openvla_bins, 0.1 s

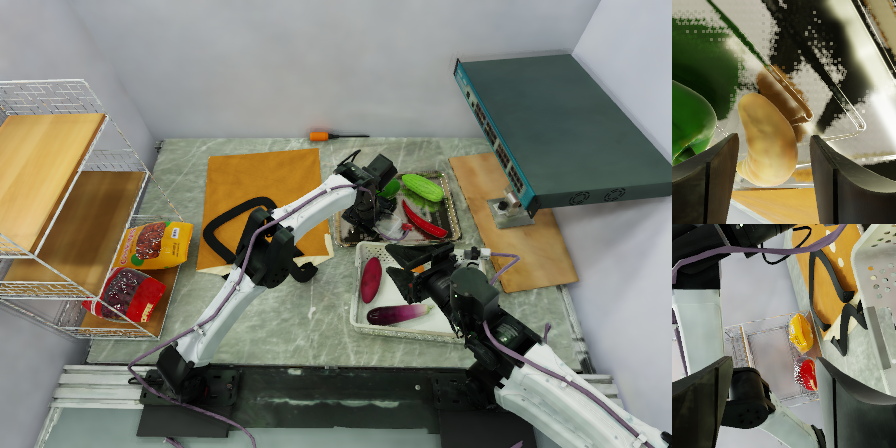R 116 70 770, -44 -57 69, 10 73 67, 59. L 70 -30 1048, 22 31 92, -59 80 -12, 49. Camera 888, -2 -55 -84

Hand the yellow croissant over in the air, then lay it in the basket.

128 128 128 128 128 128 169 128 128 128 127 128 128 140
